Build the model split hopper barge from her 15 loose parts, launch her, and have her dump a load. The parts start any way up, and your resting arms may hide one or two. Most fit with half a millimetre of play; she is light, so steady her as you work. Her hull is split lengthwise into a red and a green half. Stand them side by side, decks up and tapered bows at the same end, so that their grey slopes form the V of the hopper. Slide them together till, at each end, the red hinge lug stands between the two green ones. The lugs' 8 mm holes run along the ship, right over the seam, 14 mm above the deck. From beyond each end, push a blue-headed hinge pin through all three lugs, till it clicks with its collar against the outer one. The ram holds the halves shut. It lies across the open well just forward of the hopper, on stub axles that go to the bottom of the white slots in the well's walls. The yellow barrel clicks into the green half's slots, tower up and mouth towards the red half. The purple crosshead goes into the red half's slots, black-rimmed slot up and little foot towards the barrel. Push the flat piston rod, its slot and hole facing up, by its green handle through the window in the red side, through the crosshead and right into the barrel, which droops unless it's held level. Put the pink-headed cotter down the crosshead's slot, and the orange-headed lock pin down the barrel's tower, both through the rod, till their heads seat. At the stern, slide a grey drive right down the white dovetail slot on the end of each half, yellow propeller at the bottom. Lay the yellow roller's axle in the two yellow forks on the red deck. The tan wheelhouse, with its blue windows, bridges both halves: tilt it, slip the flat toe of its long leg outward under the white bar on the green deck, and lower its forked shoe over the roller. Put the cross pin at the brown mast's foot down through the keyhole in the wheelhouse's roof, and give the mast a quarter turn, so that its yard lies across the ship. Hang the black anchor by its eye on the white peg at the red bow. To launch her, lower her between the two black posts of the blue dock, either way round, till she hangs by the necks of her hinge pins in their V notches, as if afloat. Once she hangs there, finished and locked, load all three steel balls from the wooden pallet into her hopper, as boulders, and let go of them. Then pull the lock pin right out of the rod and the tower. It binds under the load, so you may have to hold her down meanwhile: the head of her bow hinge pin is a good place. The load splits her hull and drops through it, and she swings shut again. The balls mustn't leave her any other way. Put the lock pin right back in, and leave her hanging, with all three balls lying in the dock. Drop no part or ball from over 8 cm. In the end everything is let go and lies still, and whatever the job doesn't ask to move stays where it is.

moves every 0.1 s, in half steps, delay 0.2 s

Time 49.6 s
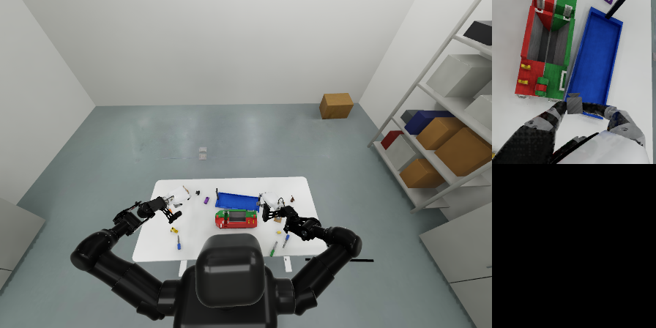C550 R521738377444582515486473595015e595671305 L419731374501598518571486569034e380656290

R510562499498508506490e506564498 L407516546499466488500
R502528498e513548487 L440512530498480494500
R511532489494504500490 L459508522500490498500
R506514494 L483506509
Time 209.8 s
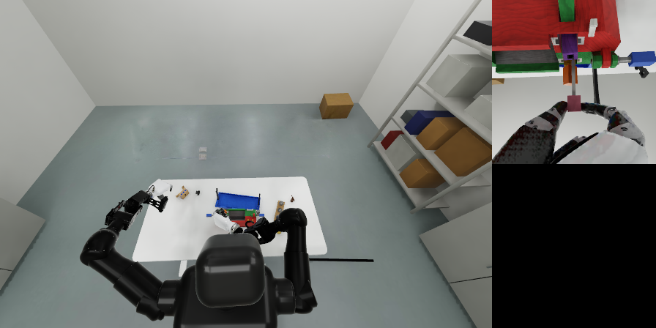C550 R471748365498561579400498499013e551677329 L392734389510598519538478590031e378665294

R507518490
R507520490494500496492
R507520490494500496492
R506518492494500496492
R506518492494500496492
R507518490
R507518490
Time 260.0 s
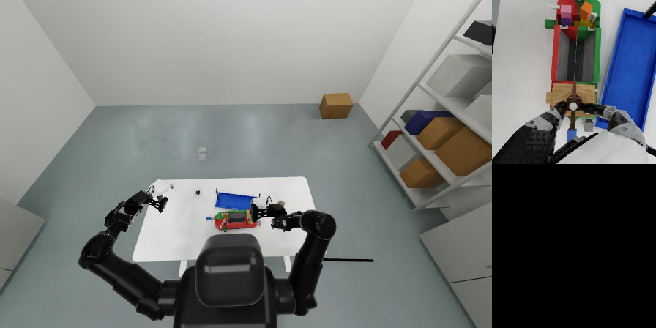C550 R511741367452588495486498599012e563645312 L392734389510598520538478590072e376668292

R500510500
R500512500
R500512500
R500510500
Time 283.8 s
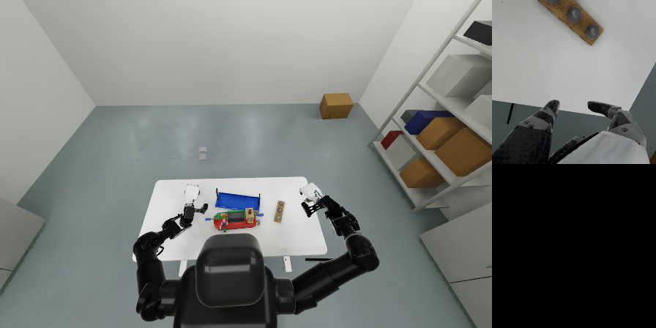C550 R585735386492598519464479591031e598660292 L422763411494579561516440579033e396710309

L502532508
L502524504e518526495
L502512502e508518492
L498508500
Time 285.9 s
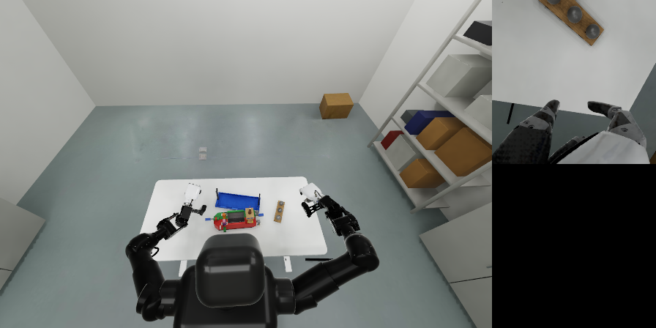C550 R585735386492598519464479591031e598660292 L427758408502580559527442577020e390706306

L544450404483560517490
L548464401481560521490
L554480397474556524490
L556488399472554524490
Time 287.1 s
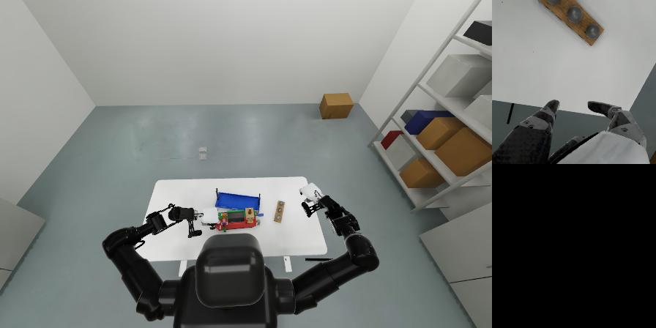C550 R585735386492598519464479591031e598660292 L459752349503600495598499522020e382682304

L509518489
L502508494e506494506
Le504490504
L502498504
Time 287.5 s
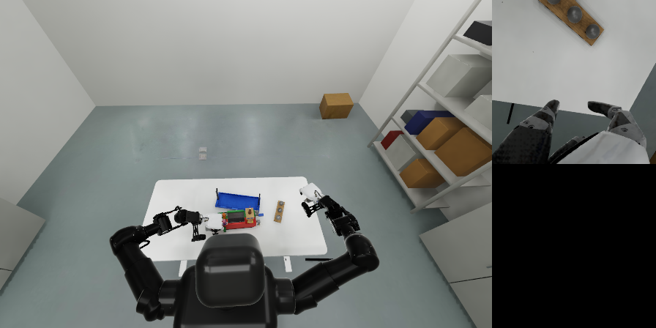C550 R585735386492598519464479591031e598660292 L462758344500600490598502518020e385685307

L502498502
hold
hold
L508504500504504500490
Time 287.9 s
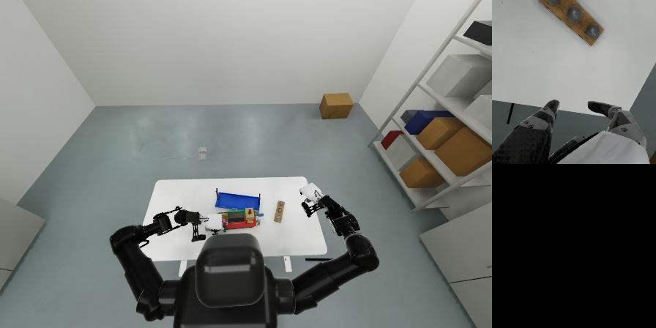C550 R585735386492598519464479591031e598660292 L462758344500600490598502518020e385684308

L518508499508508498490
L528516498516514499490
L532524496520516499490
L522524497512512499490
L510522503502506498490
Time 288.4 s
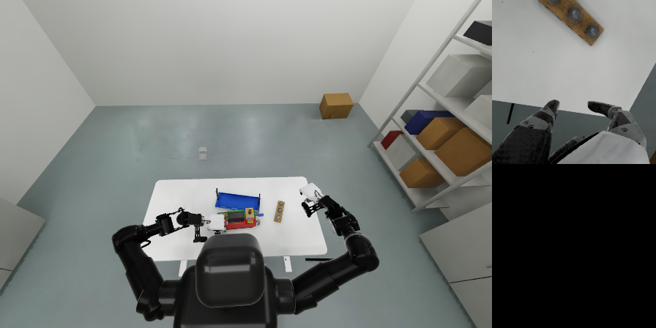C550 R585735386492598519464479591031e598660292 L465760345499600498599501513020e387684309

L502514506
L500506500
hold
hold
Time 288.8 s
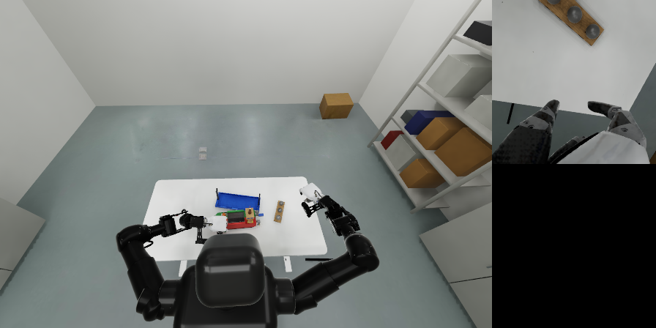C550 R585735386492598519464479591031e598660292 L468763346501600504600499508020e388687310

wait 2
L500504504
L499504510
L499504512
L499504512
L499504512
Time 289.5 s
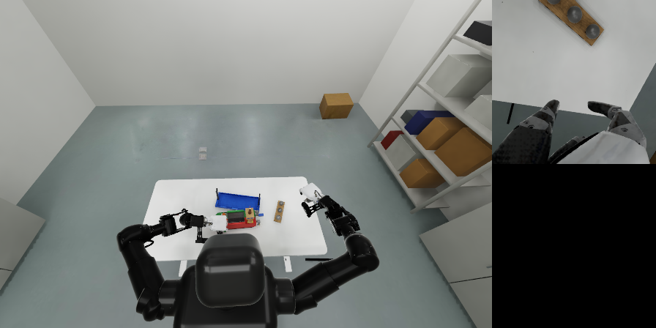C550 R585735386492598519464479591031e598660292 L467764347500600503600499508020e389687311

L499502514e511490509
L499502510e508490506
L501500512502500496490
L502500508502498492490
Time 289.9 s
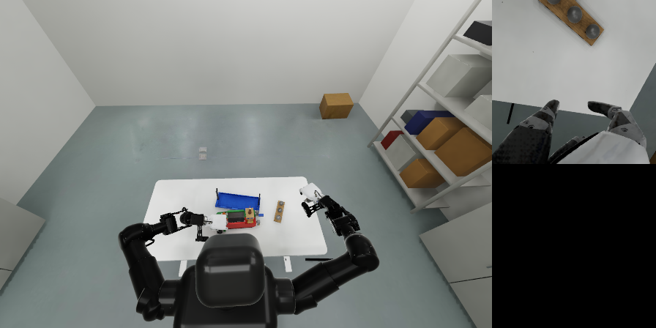C550 R585735386492598519464479591031e598660292 L467765348500600502600499508020e390687311

L500504504502498492490
hold
hold
hold
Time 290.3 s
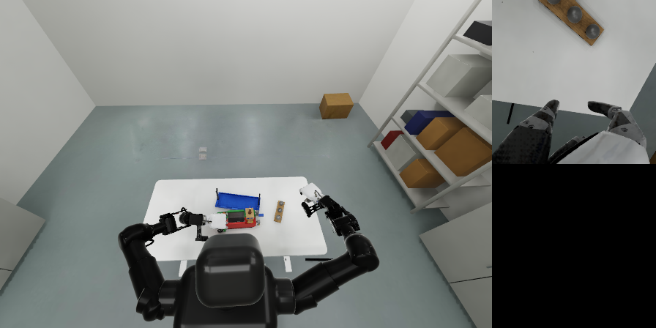C550 R585735386492598519464479591031e598660292 L467765350504600504600495508020e390687311

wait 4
L498498500
L498498498504500500490
L500498498
L500498496504500500490
L500500500
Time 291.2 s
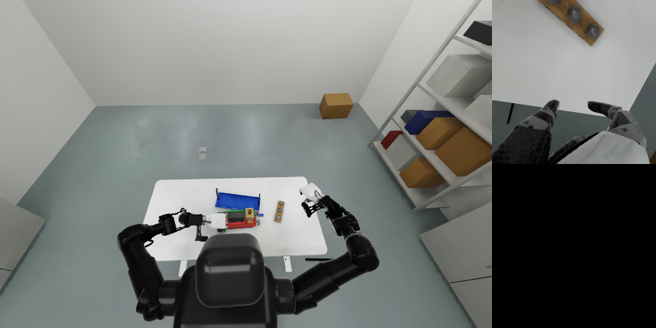C550 R585735386492598519464479591031e598660292 L467765350505600506600495508020e389687311

L500502500504500500490
L498502502506500500490
L498502502e504486504
Le506486506
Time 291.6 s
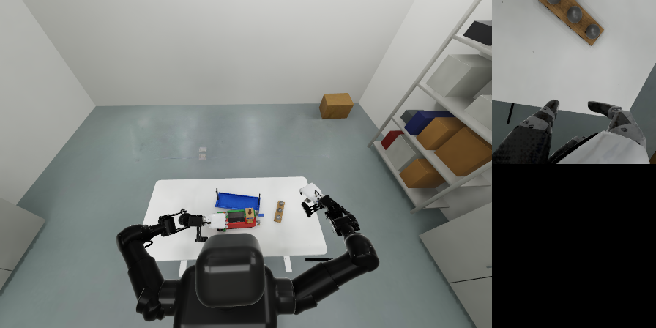C550 R585735386492598519464479591031e598660292 L467765351505599509599494508020e389687310

L502496504
hold
hold
hold
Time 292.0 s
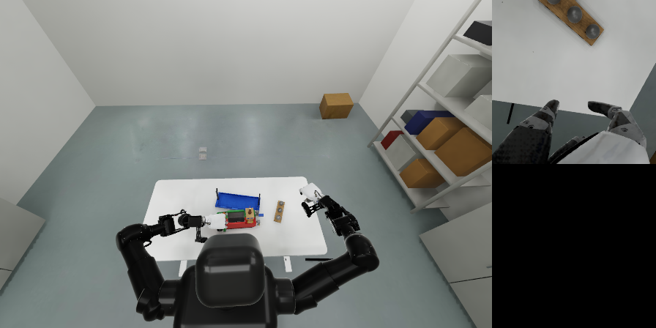C550 R585735386492598519464479591031e598660292 L467765351505599510599494508020e389686311

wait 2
R486504495500502502495 L500500500502500500525
R474506492498502506495 L500500500502500500525
R447512485493504514500 L500488498500500500517
R427516482489506519500 L498476498500500500505
R402522472482508531500 L490460503496490496500
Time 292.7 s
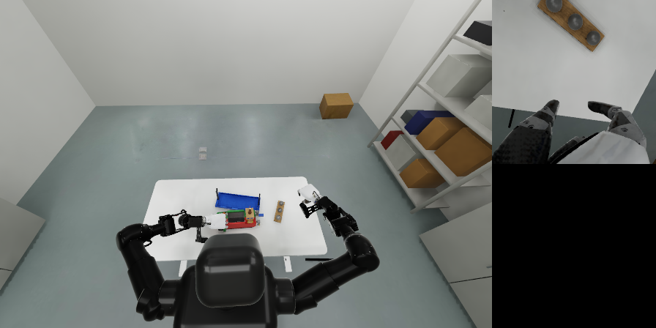C550 R583736384491598518465480592031e598660292 L467765351505599511599494508033e389686311

R388528469480510539500 L481452509492478492500
R382534465475512543500 L469460516485458483500
R382538463473512544500 L463472518477442475500
R384538461473512542500 L457486515474436472491
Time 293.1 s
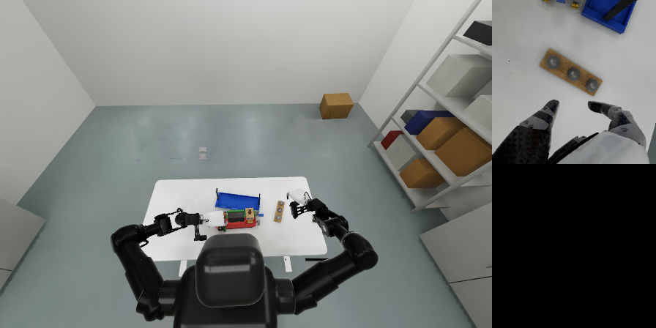C550 R562740379467594508478484596031e597661295 L465757352509599506597490520035e385683307

R386540461474512538500e494534532 L459490514472434472491
R400542466480506529500e492536534 L463492512472434472500
R422552467485504519500 L463494512472436474500
R449546479491502509500 L463496512472436474500
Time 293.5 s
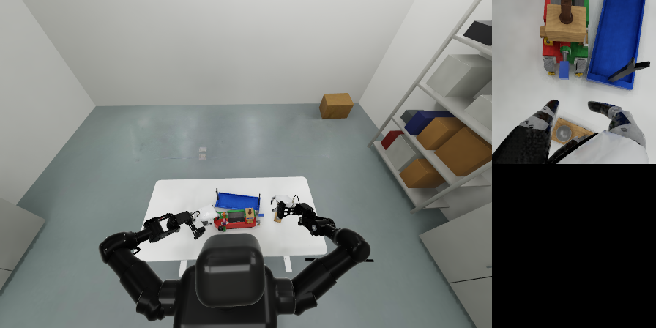C550 R538745374441581498490495599031e596665301 L459752356530595496574480564031e379684300

R471538486 L465494512474434472500
R488522493 L463494512474436472500
R496508498 L461496512472436472500
L459498516475442476500
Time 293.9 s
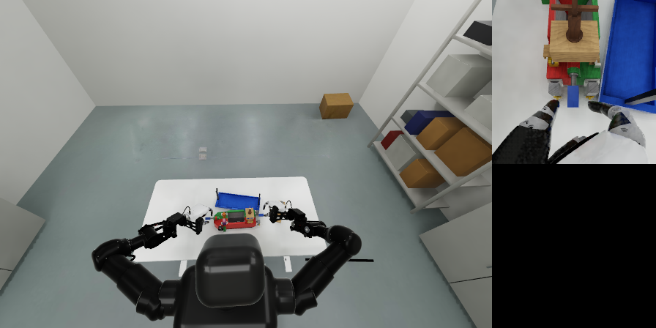C550 R529753370436576495491500600031e593670306 L452750359551586497532485593031e375685294

L461500516479452481500
L477514513489472489500
L494528506496490496500
L502524500
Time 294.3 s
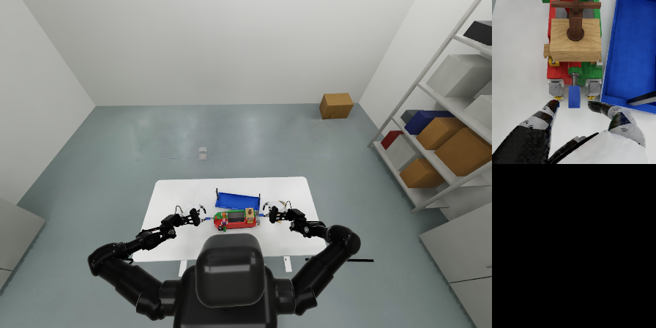C550 R529754370436576495491500600031e593670307 L445749363564577505494498600031e373686291

L500512498
hold
hold
hold
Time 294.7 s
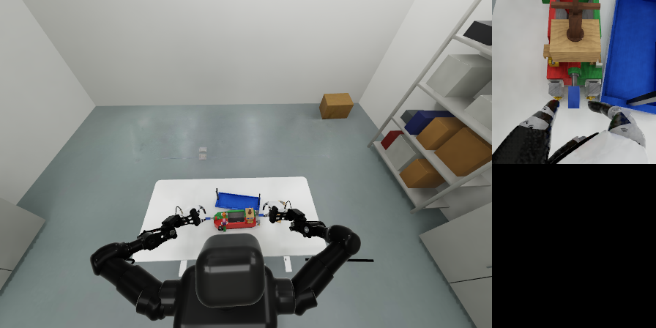C550 R529754370436576495491500600031e593671307 L445752364565576506491500600031e374688292

R496510500 L502512498
R492522500 L506522500
R486534497 L512534499
R484538497 L514540499
R488532495 L514534497
R492524496 L510524497
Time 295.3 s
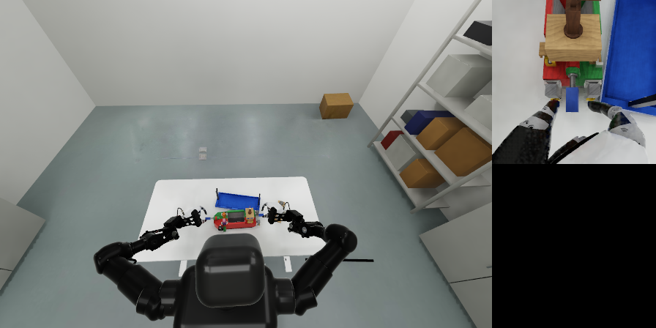C550 R528757370435576495492499600031e592672309 L446756364565576507491499600031e375690293

R496512498 L506510498
R496504500 L502504498
R498500500500500500471 L500502500500500500472
R500500500500500500471 L500502500500500500472
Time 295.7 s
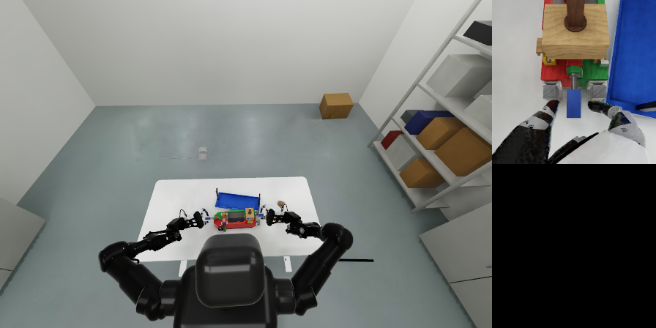C550 R526762370436576495491500600031e590675311 L448761364565576506491500600031e376693295

R500500500500500500491 L500502500500500500490
R500500500500500500491 L500500500500500500490
R500500500500500500491 L500500500500500500490
hold
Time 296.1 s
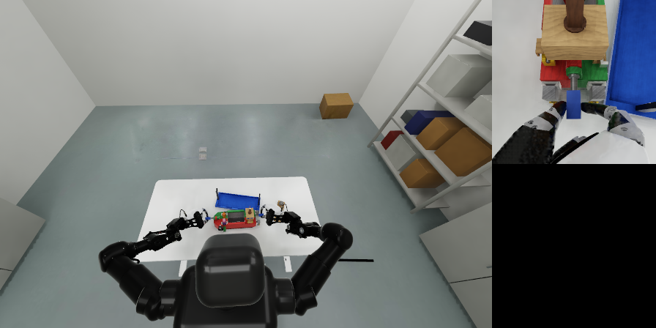C550 R526762370436576495491500600014e590675311 L448761364565576506491500600015e376693295

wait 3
R500490500 L500490500
R498482500 L500482500
R498456500 L500456500
R500432504 L502430504
R501412512504502500491 L501410516
R501402518504504500491 L500404526504504500490
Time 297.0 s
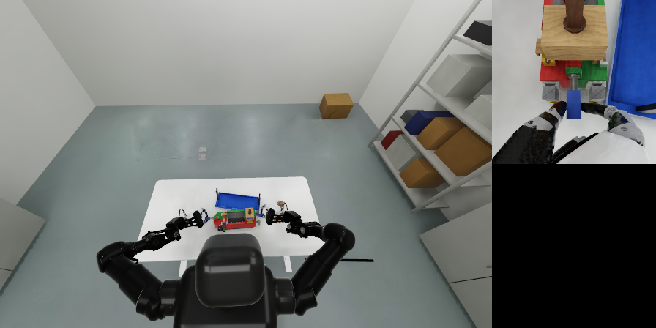C550 R526759369436577493491501600014e591673310 L448758363565576505491502600015e375691294

R503402520504512500491 L503404550504512500490
R505404522506518500491 L504406572504516500490
R504414530504520500491 L507414591506518498490e531470546
R506422538504520500491 L510422597506520498490e543476557
